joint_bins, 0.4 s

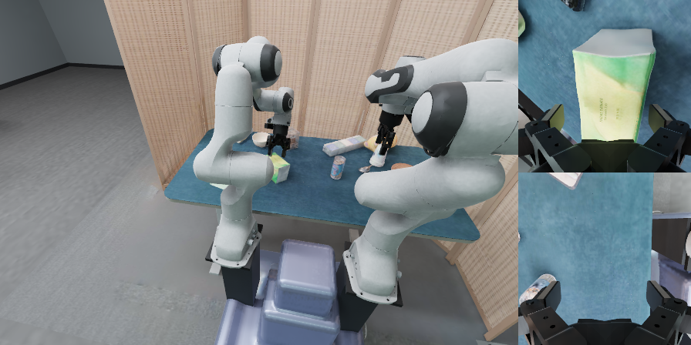R joints 0 -40 0 -154 1 113 45, 323 -245 295, -4 1 -100, -100 0 4, 85. L joints 7 20 -15 -121 1 109 -104, 434 182 109, -51 1 -86, 65 -65 -40, 85. Camera -571 23 809, 76 19 -62, 24 -97 0

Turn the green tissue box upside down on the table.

128 128 128 128 128 128 128 255 134 120 126 106 119 157 141 255
